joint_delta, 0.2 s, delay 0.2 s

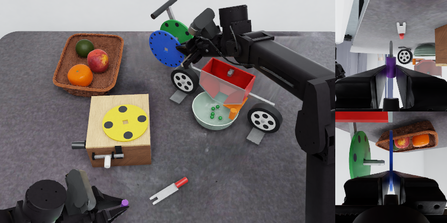R joints 17 119 102 -14 -31 -21, 530 -40 209, 51 72 -47, -82 57 -1, 5. L joints -55 28 5 -4 6 4, 124 90 107, 39 -80 -46, 90 44 -1, 14. Camera -138 0 753, 63 -1 -78, 0 -100 1

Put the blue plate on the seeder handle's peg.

R495507512496490501495 L500500500500500500486
